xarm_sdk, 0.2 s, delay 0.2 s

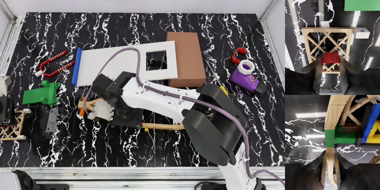R 229 -6 19, -3 -1 -100, 100 -5 -3, 13. L 233 439 24, 26 1 -96, 6 -100 0, 28. Camera -10 -11 724, 45 -1 -89, 0 -100 1
right.set_servo_cartesian([229.2, -5.6, 19.4, -178.3, 0.6, 87.1])
right.set_gripper_position(132)
left.set_servo_cartesian([232.8, 438.6, 24.4, 179.7, -15.3, 3.6])
left.set_gripper_position(275)

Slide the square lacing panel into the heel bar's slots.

right.set_servo_cartesian([242.0, -5.5, 20.1, -179.5, -0.4, 90.2])
right.set_gripper_position(0)
left.set_servo_cartesian([232.8, 438.6, 24.3, 179.8, -15.3, 3.6])
left.set_gripper_position(148)
